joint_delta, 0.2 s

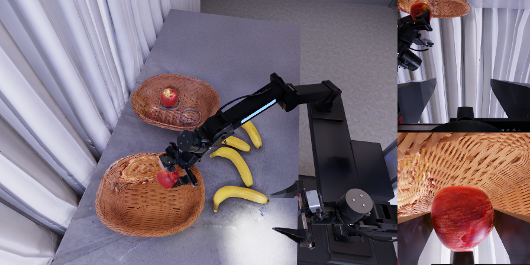R joints 36 158 142 -29 2 0, 556 151 99, 58 41 -70, -58 82 0, 68. L joints 3 0 1 -2 -3 0, 241 276 246, 99 11 -2, -11 99 2, 84. Camera 407 532 958, 7 -55 -83, -99 -13 0

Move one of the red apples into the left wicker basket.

R504534521529495491460
